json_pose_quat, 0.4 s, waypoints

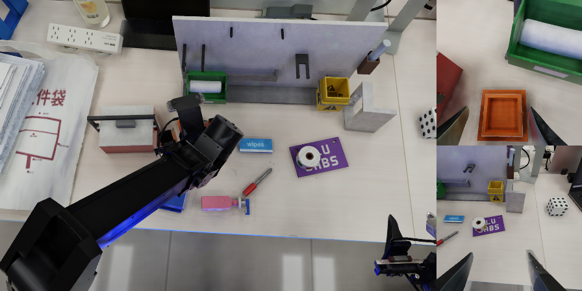R 234 -296 208, 86 7 -50, 8 -100 1, 62. L 440 87 36, 66 25 -71, 34 -94 -2, 66. Camera 162 13 759, 31 1 -95, 5 -100 1
{"right": {"position": [0.234, -0.296, 0.208], "rotation": [0.017, -0.865, -0.036, -0.500], "gripper": 0.062}, "left": {"position": [0.440, 0.087, 0.036], "rotation": [0.074, -0.910, -0.157, -0.376], "gripper": 0.066}}

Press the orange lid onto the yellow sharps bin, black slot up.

{"left": {"position": [0.444, 0.085, 0.033], "rotation": [0.064, -0.911, -0.155, -0.376]}}
